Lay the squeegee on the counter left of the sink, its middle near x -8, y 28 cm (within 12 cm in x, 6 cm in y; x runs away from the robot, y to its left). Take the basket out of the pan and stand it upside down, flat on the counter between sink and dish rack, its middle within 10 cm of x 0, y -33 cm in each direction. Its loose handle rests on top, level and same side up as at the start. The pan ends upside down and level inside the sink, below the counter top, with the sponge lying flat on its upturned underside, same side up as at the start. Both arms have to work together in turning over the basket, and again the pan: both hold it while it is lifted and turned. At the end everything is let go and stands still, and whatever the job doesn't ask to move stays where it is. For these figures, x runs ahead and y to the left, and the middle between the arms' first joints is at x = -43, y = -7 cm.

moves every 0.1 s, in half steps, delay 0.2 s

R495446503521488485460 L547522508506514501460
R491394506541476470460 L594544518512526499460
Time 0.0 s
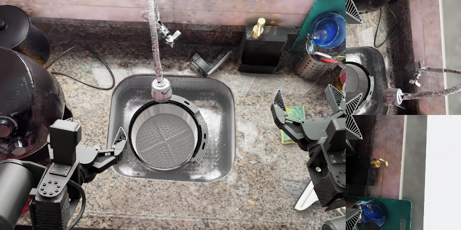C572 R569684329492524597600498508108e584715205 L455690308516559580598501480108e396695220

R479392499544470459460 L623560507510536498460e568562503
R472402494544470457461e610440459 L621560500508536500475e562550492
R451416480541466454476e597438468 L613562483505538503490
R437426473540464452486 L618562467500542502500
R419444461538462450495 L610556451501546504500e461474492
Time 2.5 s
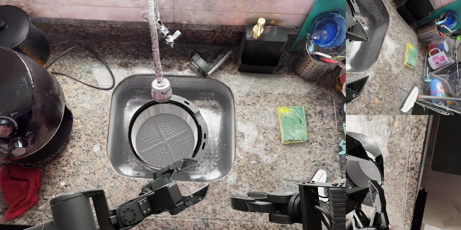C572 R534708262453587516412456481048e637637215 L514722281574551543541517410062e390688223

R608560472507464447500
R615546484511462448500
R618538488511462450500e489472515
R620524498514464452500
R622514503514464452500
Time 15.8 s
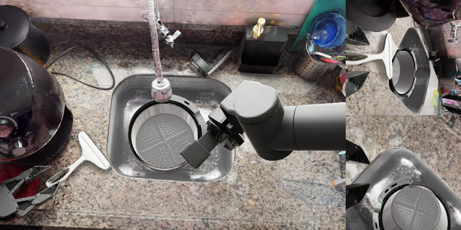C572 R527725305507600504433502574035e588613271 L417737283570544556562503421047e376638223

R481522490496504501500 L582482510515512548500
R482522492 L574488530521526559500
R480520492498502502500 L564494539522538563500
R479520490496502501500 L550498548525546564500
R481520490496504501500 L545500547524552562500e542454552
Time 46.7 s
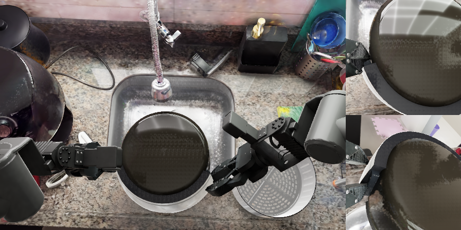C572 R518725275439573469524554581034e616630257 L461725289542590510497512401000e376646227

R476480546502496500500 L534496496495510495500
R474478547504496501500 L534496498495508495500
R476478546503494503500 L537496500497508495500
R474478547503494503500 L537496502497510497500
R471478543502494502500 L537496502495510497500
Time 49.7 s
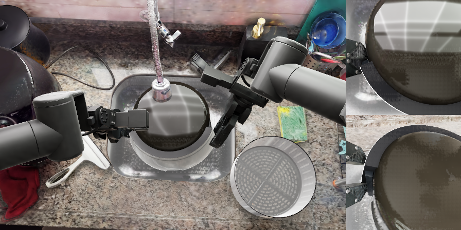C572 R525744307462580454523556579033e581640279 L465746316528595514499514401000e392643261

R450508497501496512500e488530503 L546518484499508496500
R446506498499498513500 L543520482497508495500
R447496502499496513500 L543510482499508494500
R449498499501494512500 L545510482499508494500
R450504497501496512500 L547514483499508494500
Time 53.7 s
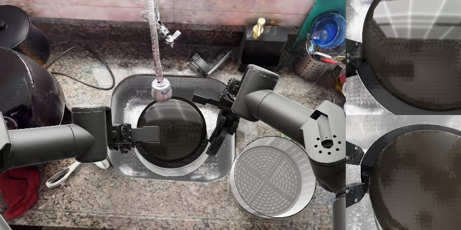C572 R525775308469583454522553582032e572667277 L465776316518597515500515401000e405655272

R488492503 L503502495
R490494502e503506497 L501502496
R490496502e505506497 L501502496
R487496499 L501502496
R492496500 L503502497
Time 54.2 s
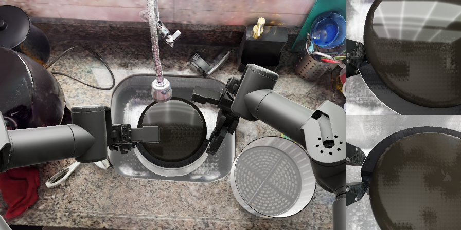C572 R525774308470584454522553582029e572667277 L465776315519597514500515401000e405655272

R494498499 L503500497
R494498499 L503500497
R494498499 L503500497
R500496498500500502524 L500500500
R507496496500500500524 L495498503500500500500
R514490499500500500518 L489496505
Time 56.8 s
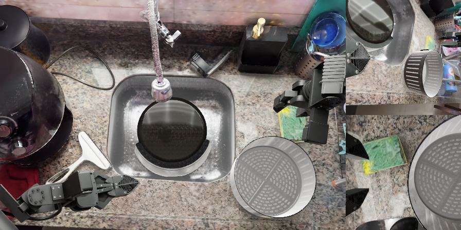C572 R576732324495599509401494516052e616635258 L473721275580557521525500403000e377652197

R514500497508492498500e511496483
R504492518506500499500
R507496515505500497500
R505496515505498497500
R507498515505500497500
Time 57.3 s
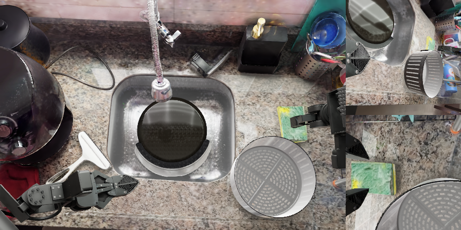C572 R586736317497599517400498495052e624635249 L473721276579557521525500403000e377652196

R504498509
R503498505
hold
hold
hold
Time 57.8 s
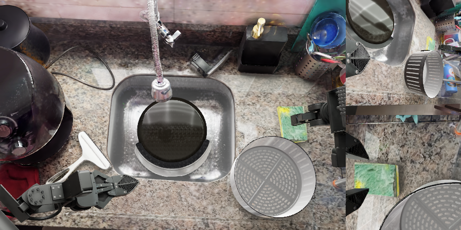C572 R586736319498598519400499495052e624635249 L473721276579557521525500403000e377652196

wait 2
R497518503500500500540
R493536504500500498540
R490548500498498498534
R492548500498498500516
R496546501500500500506
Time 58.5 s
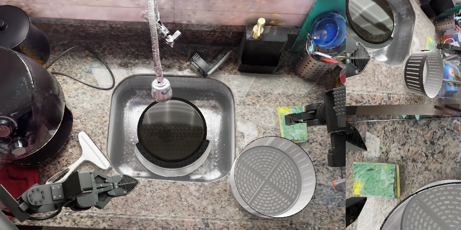C572 R585741320499598519400500495090e623637250 L473721276579557521525500403000e377652196

R496544501
R496540499
R498538498
R500524498
R500510498
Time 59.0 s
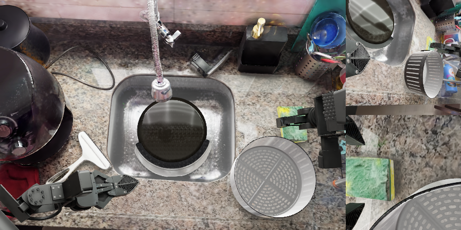C572 R584750321499598520400500495095e621640253 L473721276579557521525500403000e377652196

hold
hold
hold
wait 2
R499504496498500498462
R499504494498500498462
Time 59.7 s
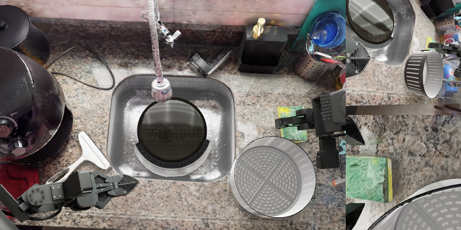C572 R584751321499598520400500495095e621641254 L473721276579557521525500403000e377652196

R499502496498500500469
R500502498498500500486
R496474509500500500494
R490444519500498500494
R462436531504494501494
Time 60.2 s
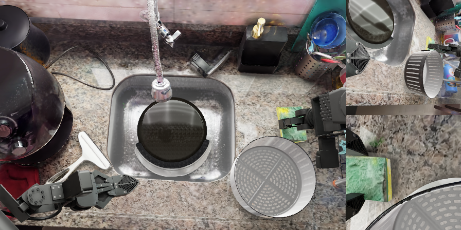C572 R584751321499598518400500495064e620641255 L473721276579557521525500403000e377652196

R437444537507490503504
R403468526503486505500
R384480522501486504500
R372494516499488504500e433486556
R370502513497490505500e423488558
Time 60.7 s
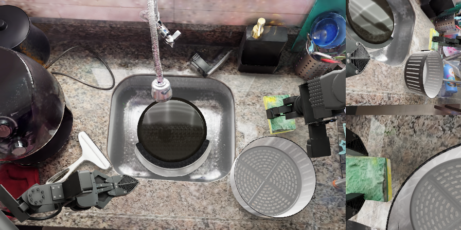C572 R569740326495598519401498488064e614637260 L473721276579557521525500403000e377652196

R376512503492494502500
R376518497490498502500
R378526484494498501500
R378528476498496500500
R377528462504492501500
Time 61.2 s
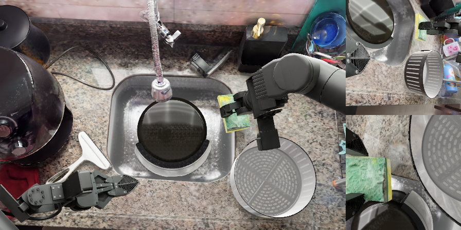C572 R537742327491599514402494483064e595637273 L473721276579557521525500403000e377652196

R375526456512490499500
R384532456514486497500e437512520
R390536459516486497500e430518518
R419546475513488495500
R438554481510492498500
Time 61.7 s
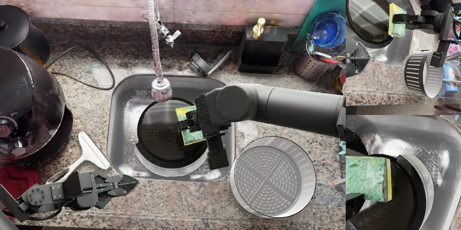C572 R508749320491597522403497476064e580642279 L473721276579557521525500403000e377652196

R466556502506498499500
R481554506
R494532510e487534499
R498512500e500522498
hold
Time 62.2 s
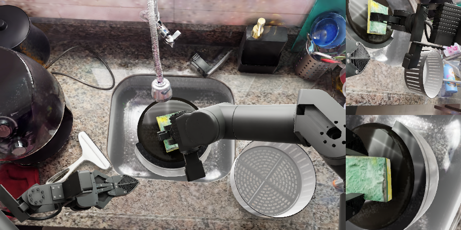C572 R496761319492596528404500471064e569650281 L473721276579557521525500403000e377652196

hold
hold
hold
R502502500500500500521 L498500500502500500540
R500504498498500498521 L496500501502500500540
R506468488498502498517 L498500498500500500540
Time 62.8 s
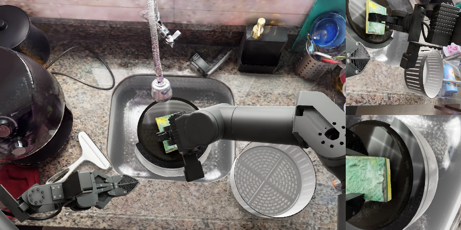C572 R495762319492596527404500471065e569652281 L473721276579557521525500403003e377652196

R511428483498506498507e540474497 L498502498500500500540
R524404487492518500500e552464496 L498502500500500500540
R537406492485530499500 L498502500500500500535
R555406498481542496500 L498502498498500500521
R567406499479552497500 L500500498498500500510
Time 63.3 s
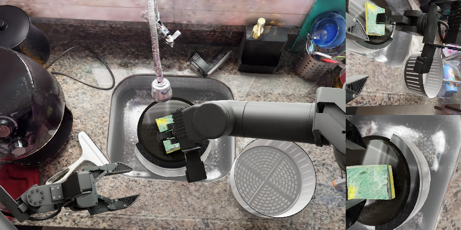C572 R500750315497598522402501481084e576647280 L473721276579557521525501403068e377652196

R576412499484558500500
R583418494488558503500
R588428482494556508500 L543512509501512494500
R593434475498556511500e607462439 L586524518500524490500
R598446460504556518500e620470416 L602534518497530488500
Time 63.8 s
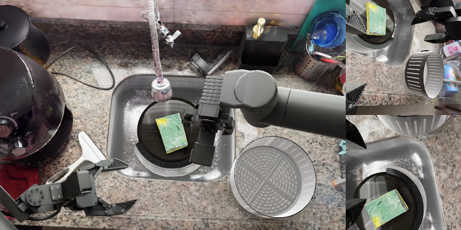C572 R520729313504600505404502529084e594639273 L474721276580556520524500403083e377652201

R601456457509554523500 L600534518497530488500
R605468448510552526500 L596538517497528488500
R603470446512550528500 L598540517497528486500
R604478442513550530500 L598540517497528486500
R603482440511550532500 L601538520499528486500
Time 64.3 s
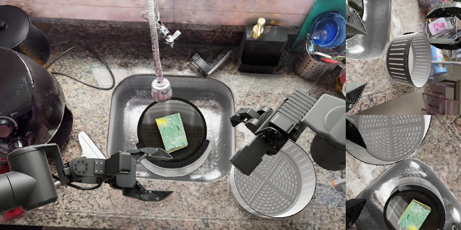C572 R545717303489599512431483571084e623636247 L500728281589546499500498400083e383650245

R600494435509552531500 L601536520498528484500
R597500431509554529500 L603536522498526482500
R589514423505554523500 L601536522500524482500
R584522418502554520500 L601536522500524484500e627578547
R576532411502554516500e422540308 L561524515500512492500e579544525
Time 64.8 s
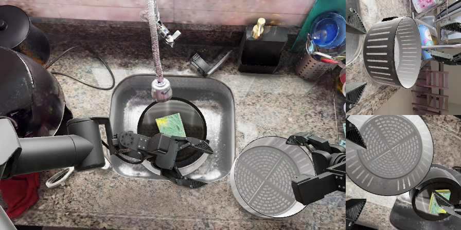C572 R570714288474591531476463590084e636646197 L526736286592531475474499403083e408663272

R574536410501552512500e401528321 L520512508
R565534407503550512500 L497504507
R571534406504548507500 L499502504
R542524439501530504500
R513512475498510502500
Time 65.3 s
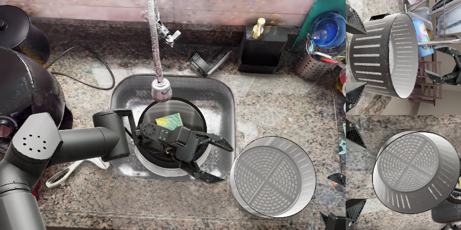C572 R590721267481587545522459588084e617652155 L536739288591526468466501406083e422671277

R496500499
hold
hold
hold
hold
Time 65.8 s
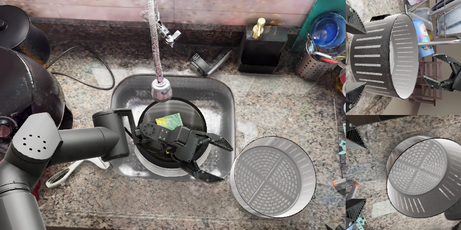C572 R594723261484587547530459586084e607650145 L536739288591526468467501406083e422671277

hold
R500500500500500500460 L502500500
R500500500500500500460 L506500499
R500500500500500500460 L508500498
R500500500500500500460 L509498496
R498526511500500500460 L508498498498500498500
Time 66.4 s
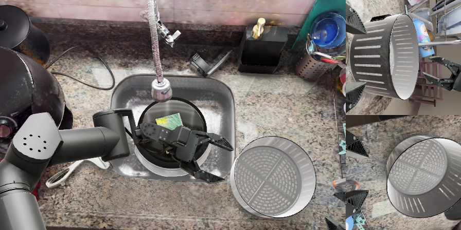C572 R594723262484587547530459586052e608650146 L536740288591527468467501406083e422671277

R497550521500502500465 L509498496
R489560525498500500481 L509498496
R483556526 L510496498
R481550527 L510498500
R479546525 L510498498
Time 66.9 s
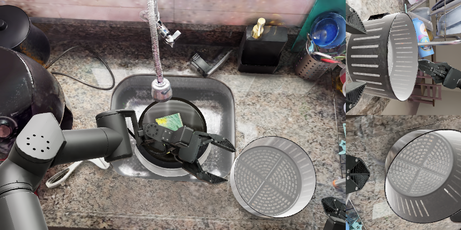C572 R593732266485587547531459586000e614653152 L538740287591526468467500406083e423672277

R473526518e522526534 L517498494
R470508513e513522524 L524498490
R469496509501496504500 L524492487500502498500
R471494507501494504500 L515490486499504496500
R472494502501494504500 L513490485
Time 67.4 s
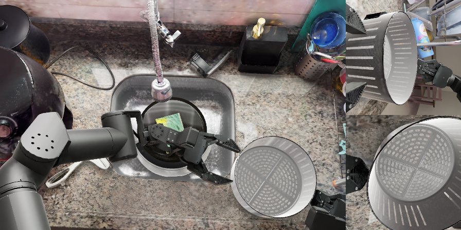C572 R589740270485587546531460586000e621658161 L542740287591526468467500406084e425672278

R469492501501492506500 L515488482
R471492500501492506500 L515488482
R471492500501494506500 L513488483
R471492500501494506500 L513488483499504496500
R471492500501494506500 L513488483499504496500
